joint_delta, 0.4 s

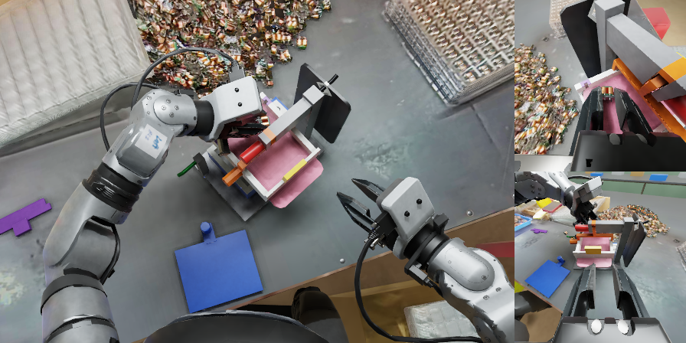R joints 12 -60 -15 -47 60 35 14, 241 -120 178, 66 63 -40, 69 -72 0, 22. L joints -61 36 -37 16 -19 33 -52, 365 0 122, 24 -76 -60, -97 -23 -10, 18. Camera 107 3 718, 28 0 -96, 2 -100 0

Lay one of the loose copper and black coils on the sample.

R500500500500500500500499 L504496496505502494502482
